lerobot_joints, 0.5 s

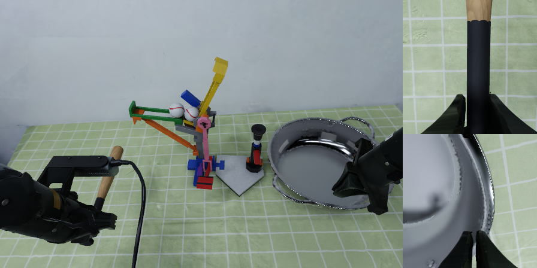R joints -1 86 -51 23 55 90, 276 -232 113, 12 32 -94, -97 25 -4, 1. L joints -22 62 -41 5 57 -23, 202 232 148, 26 0 -96, -4 -100 -1, 15. Camera 13 14 547, 71 4 -70, 0 -100 -7
{"right_j1.pos": -1.1, "right_j2.pos": 86.1, "right_j3.pos": -51.4, "right_j4.pos": 23.3, "right_j5.pos": 55.3, "right_j6.pos": 90.0, "right_grip.pos": 1, "left_j1.pos": -22.1, "left_j2.pos": 62.1, "left_j3.pos": -40.7, "left_j4.pos": 4.9, "left_j5.pos": 57.5, "left_j6.pos": -22.9, "left_grip.pos": 15}

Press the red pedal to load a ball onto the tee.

{"right_j1.pos": 18.1, "right_j2.pos": 89.6, "right_j3.pos": -63.6, "right_j4.pos": 8.3, "right_j5.pos": 60.9, "right_j6.pos": 96.7, "right_grip.pos": 0, "left_j1.pos": -22.1, "left_j2.pos": 62.1, "left_j3.pos": -40.7, "left_j4.pos": 4.9, "left_j5.pos": 57.5, "left_j6.pos": -22.9, "left_grip.pos": 0}
